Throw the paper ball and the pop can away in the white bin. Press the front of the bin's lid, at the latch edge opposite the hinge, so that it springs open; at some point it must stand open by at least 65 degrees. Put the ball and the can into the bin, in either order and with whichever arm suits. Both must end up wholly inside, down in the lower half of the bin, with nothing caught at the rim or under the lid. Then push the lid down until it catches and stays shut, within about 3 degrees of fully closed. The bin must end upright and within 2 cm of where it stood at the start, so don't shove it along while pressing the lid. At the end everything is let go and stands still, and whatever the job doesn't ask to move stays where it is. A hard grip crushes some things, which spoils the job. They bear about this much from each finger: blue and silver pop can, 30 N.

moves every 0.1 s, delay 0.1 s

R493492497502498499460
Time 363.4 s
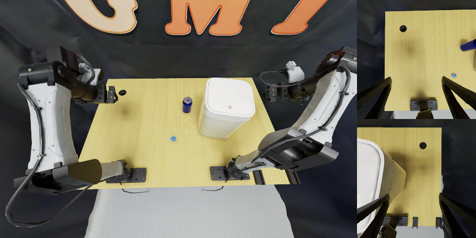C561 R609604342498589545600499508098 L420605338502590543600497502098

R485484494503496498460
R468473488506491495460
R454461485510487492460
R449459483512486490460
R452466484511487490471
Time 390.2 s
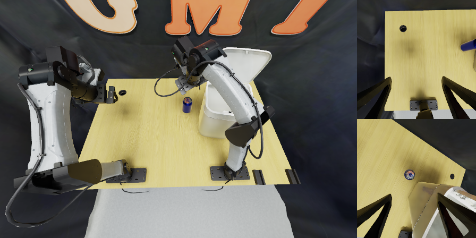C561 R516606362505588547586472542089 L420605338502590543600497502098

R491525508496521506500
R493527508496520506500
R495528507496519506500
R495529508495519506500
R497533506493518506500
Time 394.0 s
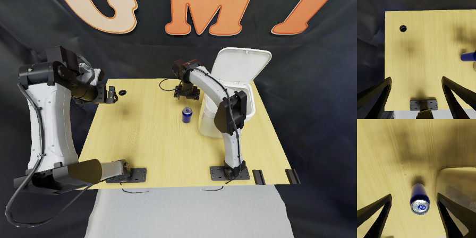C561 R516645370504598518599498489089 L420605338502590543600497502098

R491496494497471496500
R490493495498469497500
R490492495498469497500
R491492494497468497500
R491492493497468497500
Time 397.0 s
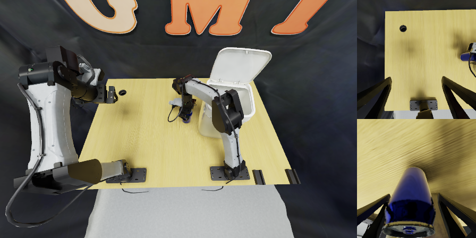C561 R515666357512599494532502595093 L420605338502590543600497502098

R494483498504497504494
R494483499504497504494
R495485499503497503494
R496492499501498502494
R497498499500499500494
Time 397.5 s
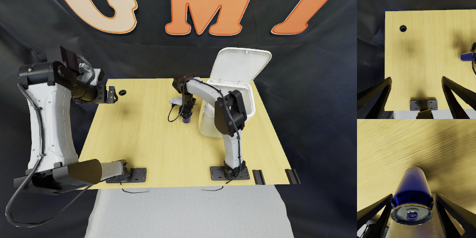C561 R514662357509600498530500595082 L420605338502590543600497502098

R498500499500499500494
R499500500500500500494
R500500501500500500494
R501500501500500500494
R500500501500500500494
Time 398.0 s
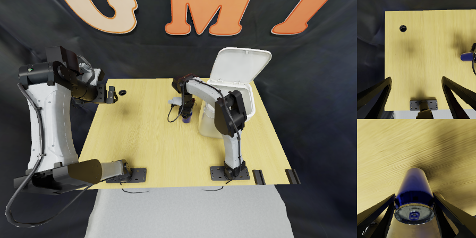C561 R513661356508600498529500596072 L420605338502590543600497502098

R500500501500500500494
R500500501500500500494
R500499501500500500494
R500499501500500500494
R500500502501501500495
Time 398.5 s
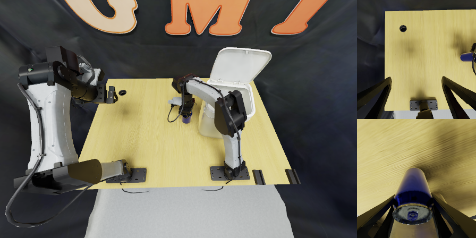C561 R513661356508600498528500596064 L420605338502590543600497502098

R500500502501501500495
R500499501500501500507
hold
hold
hold
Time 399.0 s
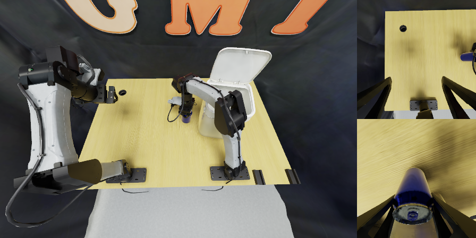C561 R513661357508600498528499596064 L420605338502590543600497502098

hold
R500490500
R501478500
R499460500503499502500
R498447500507498503500
R499438499511497506500
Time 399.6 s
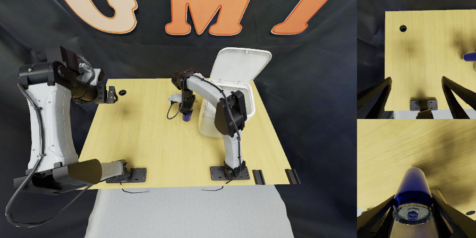C561 R513653356508600498528500596064 L420605338502590543600497502098

R499431499515496508500
R500433497516495508500
R501439495515494507500
R505446495514494506500
R507449495513495506500
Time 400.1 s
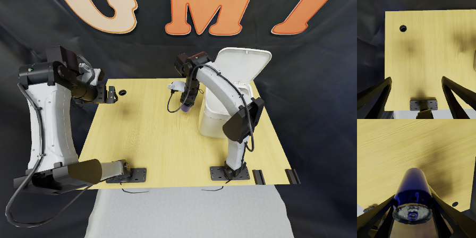C561 R513627356496599515526486595064 L420605338502590543600497502098

R510448494514495507500
R512446494515496508500
R515445492516496508500
R518444492516496508500
R524447492515497508500
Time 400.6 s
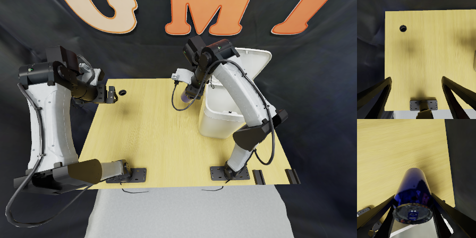C561 R515605353484593533524471593064 L420605338502590543600497502098

R526449492514497508500
R529457490513497506500
R529463489511497505500
R532472488509497503500
R533480489507498501500
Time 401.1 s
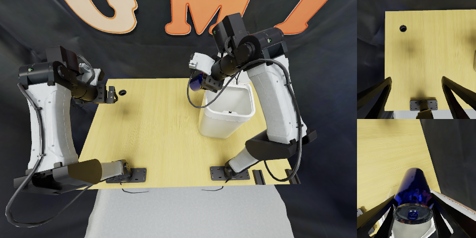C561 R527585349474583550528457586064 L420605338502590543600497502098

R536490488504498498500
R537500488501499496500
R537512490498499494500
R535521491495499493500
R532529493493498493500
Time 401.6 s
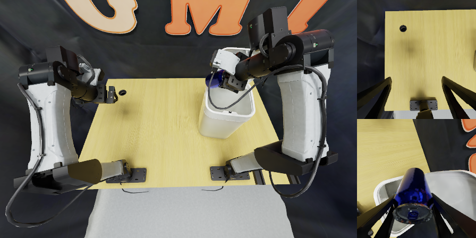C561 R544580345477580556530451582064 L420605338502590543600497502098

R530534494492497493500
R526538497491497493500
R523540499492497494500
R514529500494497496500
R513531501494497496500
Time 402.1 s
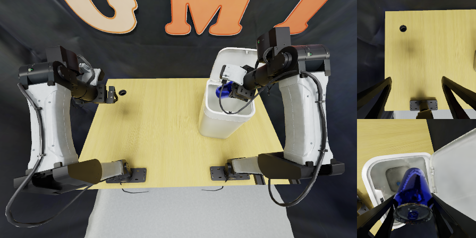C561 R556593343485587548527457586064 L420605338502590543600497502098

R514534504495498496500
R512530503495498497500
R511531505495499496500
R512534508497500496500
R513541509496501495500
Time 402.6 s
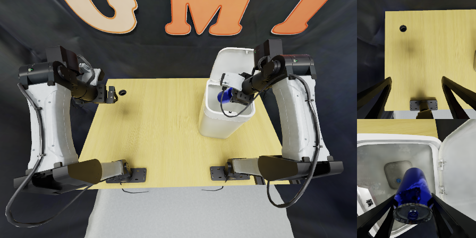C561 R560604346488589544525460588064 L420605338502590543600497502098

R514542509495502495500
R512541507495503495500
R511542505495503494500
R509543502493503495500
R507541499492503495500
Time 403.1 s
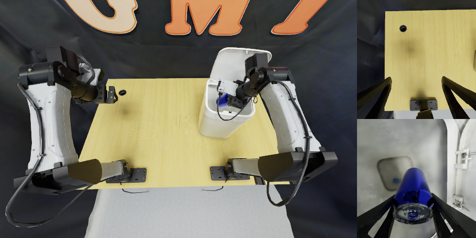C561 R562618350492591541525462589064 L420605338502590543600497502098

R505541499492503496500
R505543499492503496500
R505546498492503497500
R504547496491503497500
R503547494491502497500
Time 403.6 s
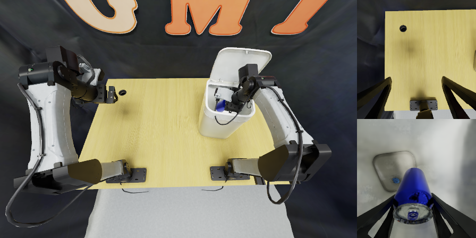C561 R564631351495593537526465590064 L420605338502590543600497502098

R502545494492502497500
R502536494493502498500
R502533493493502498500
R502531494493502498500
R502531493493502498500
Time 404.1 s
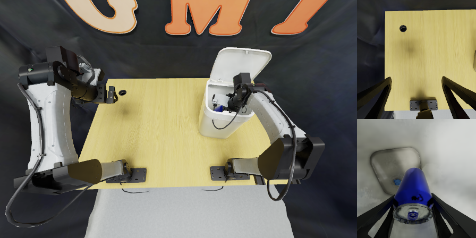C561 R564642351496594533526469591064 L420605338502590543600497502098

R502528493494502498500
R502525493494501498500
R502523493494501498500
R502523493494501498500
R501524493495501498500
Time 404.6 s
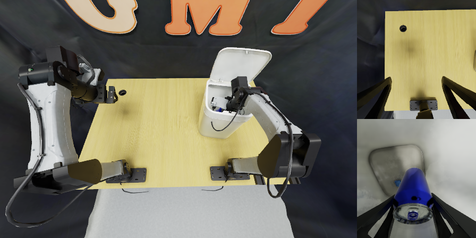C561 R564647350497595531527471592064 L420605338502590543600497502098

R501524493495501498500
R502523492494501498500
R502520493494502498515
R502517494495502498515
R502516494496501498509
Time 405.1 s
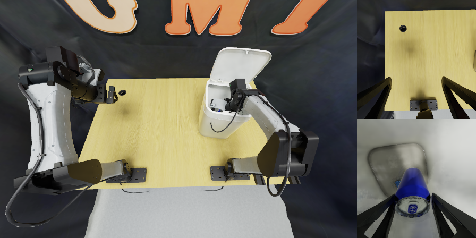C561 R564650350497595530527472592074 L420605338502590543600497502098

R502515494496501498500
R502515493495501498500
R502514494496501498500
R502512495496501498500
R501508497
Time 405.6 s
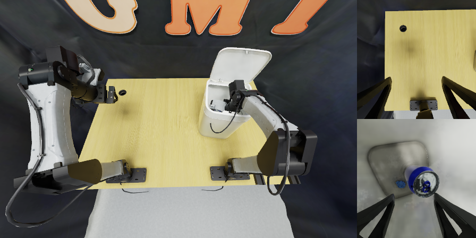C561 R564652349498596528527474593078 L420605338502590543600497502098

R501504499
R500503498
R500503498
R500503498
R499503498
R499502498
R499502498
R500502498
R500502498
R500502498
R499502498
R500493500500500501500
R500485501501499501500
R500475504503499501500
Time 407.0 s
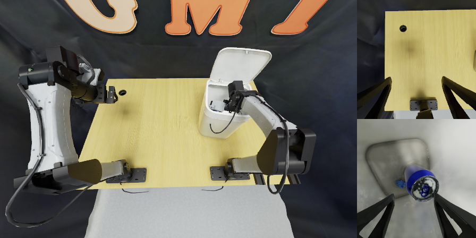C561 R565653348500596527527474593078 L420605338502590543600497502098

R500466508505499501500
R499458513508499501500
R499451518512498502500
R499449516512498502472
R498448514512498502472
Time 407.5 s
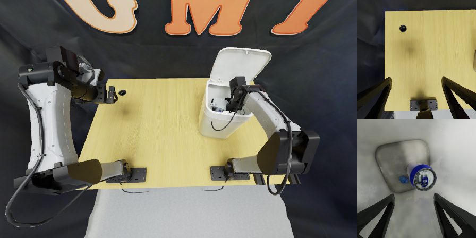C561 R565646347500597523527478594072 L420605338502590543600497502098

R498445513513498502462
R498444512514497502475
R498443510515497502467
R499442509516496502479
R499440507518496501486
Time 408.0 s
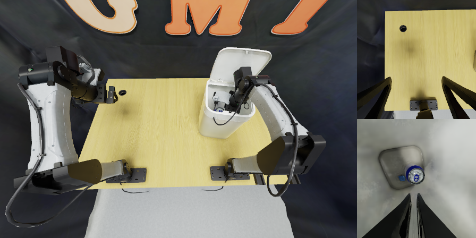C561 R564634348498596527527474593009 L420605338502590543600497502098

R499439506519495500500
R499437505519495499500
R499436504520494499500
R498433503521493498500
R497430501521492497500
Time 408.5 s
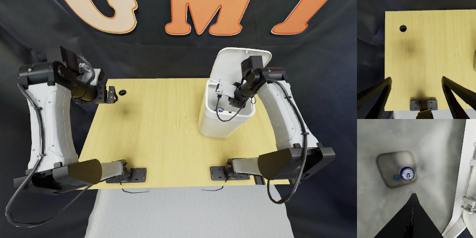C561 R564619350497592539523463590000 L420605338502590543600497502098

R497422500523491496500
R496417499525490494500
R495410497527489493500
R495407494528488492500
R496406494529489491500
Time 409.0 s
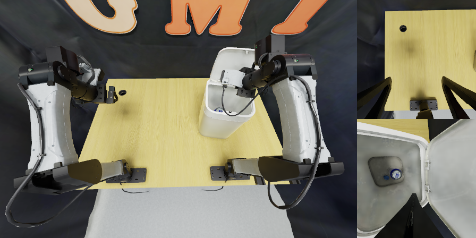C561 R561594350495581558513443581000 L420605338502590543600497502098

R496410494528489490500
R496416494527490490500
R497419493526490490500
R499434500523493491500
R501449508520495493500
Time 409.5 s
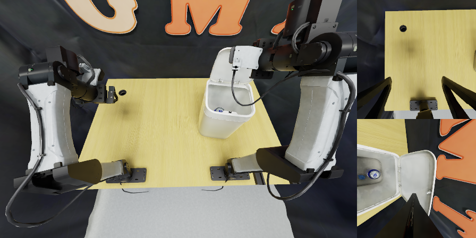C561 R558563350491561579498421561000 L420605338502590543600497502098

R503469520514499495500
R505478529512502496500
R507484532510503497500
R509486532509504497500
R510489527507503498500
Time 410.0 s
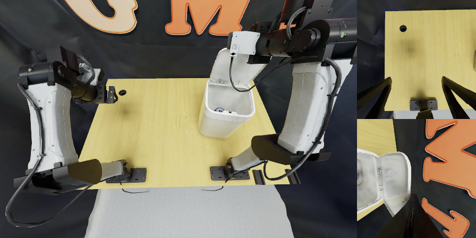C561 R556558361491552585494415552000 L420605338502590543600497502098

R512489524506503498500
R512488516506502498500
R510488510505501498500
R507489494503501498500
R504491481500500498500
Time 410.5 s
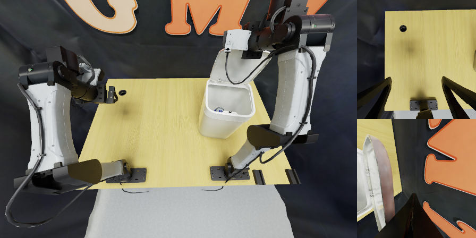C561 R558564374494555583494417555000 L420605338502590543600497502098

R502492468499500498500
R501490461501500498500
R501489454503501498500
R499490449503501498500
R500492449502501499500
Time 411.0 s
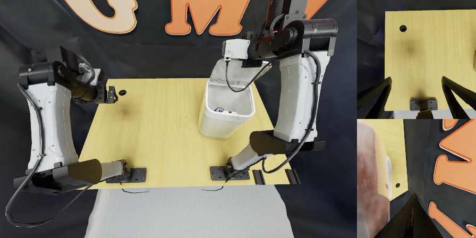C561 R557570365494564577492423564000 L420605338502590543600497502098

R501496450501502499500
R502496461502502500500
R502500464502502500500
R502506463501501500500
R502505464501500499500
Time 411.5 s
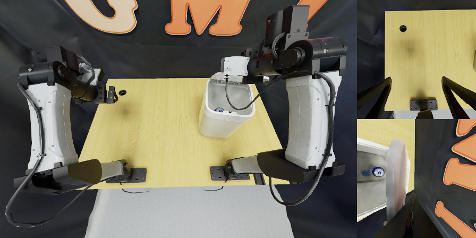C561 R555577350494570571490429569000 L420605338502590543600497502098

R503507466502498499500
R503512467501496500500
R502512470501495500500
R500513473500494500500
R498516475499492500500
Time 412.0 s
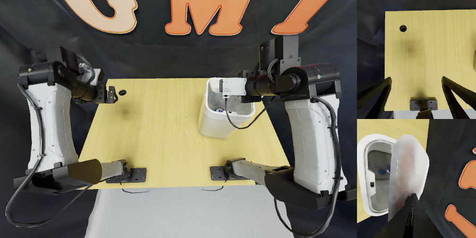C561 R555589338494577564487436576000 L420605338502590543600497502098

R498515478499492500500
R497518482498493499500
R497522485497494499500
R498513490499496500500
R499507493501497500500
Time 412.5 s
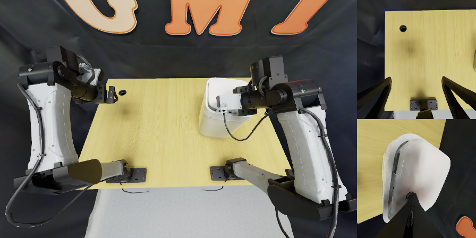C561 R555602332492584554482446582000 L420605338502590543600497502098

R499504494503497501500
R499506495504497501500
R499507495504497501500
R498511496503497500500
R498516496
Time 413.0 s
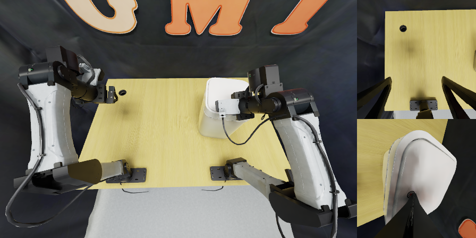C561 R555606331491582557482443580000 L420605338502590543600497502098

R499514494498498500500
R499513494496498499500
R499511496496498499500
R499511496496498499500
R499511496495497499500
R499511496495497499500
R499511496495498499500
R498512496495498499500
R499512496495498499500
R499512496495498499500
R499501494495498499514
R499491493495498499506
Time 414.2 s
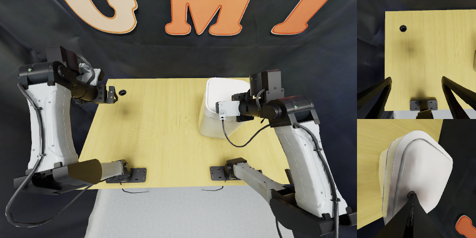C561 R555606331491579561482439577001 L420605338502590543600497502098

R501474484496498499540
R503458478500498500536
R503453478504498501540
R502452484508498502527
R500462491510498502517
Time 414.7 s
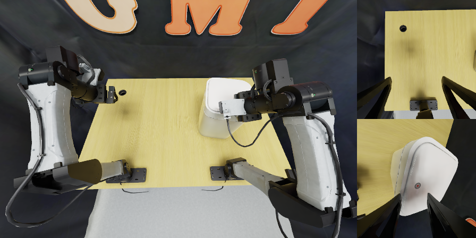C561 R556600324493586550480450584058 L420605338502590543600497502098

R499474496509498502500
R499482497507498502500
R499482497507498502500
R499482496507498502500
R499482496507498502500
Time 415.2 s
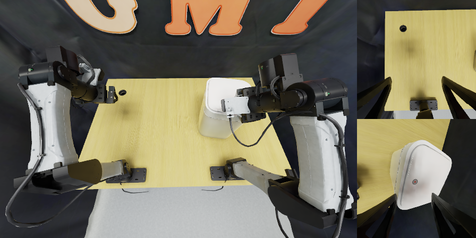C561 R556596323492585552480448583068 L420605338502590543600497502098

R500486496506499501500
R500491496504499500500
R501495497
R501497499
hold
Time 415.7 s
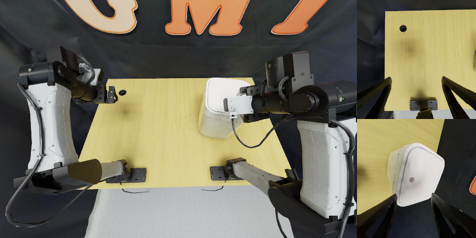C561 R556592322490582556480443580068 L420605338502590543600497502098

hold
hold
hold
hold
hold
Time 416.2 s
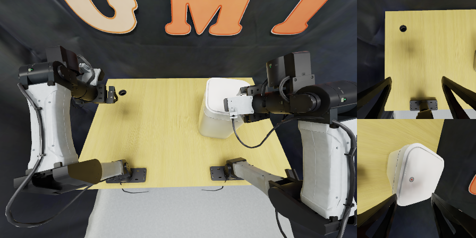C561 R556591322490582556480443580068 L420605338502590543600497502098

hold
hold
hold
hold
hold
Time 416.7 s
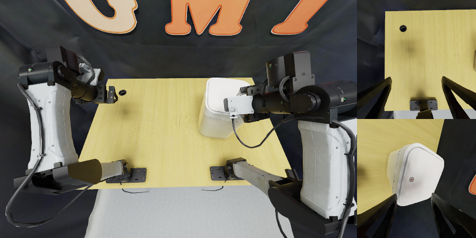C561 R556591322490582556480443580068 L420605338502590543600497502098

hold
hold
hold
hold
hold
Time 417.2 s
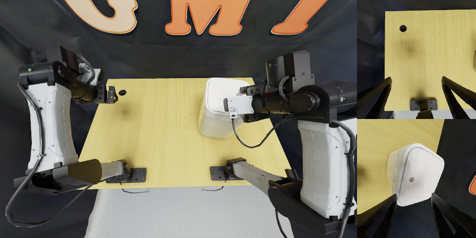C561 R556591322490582556480443580068 L420605338502590543600497502098

done
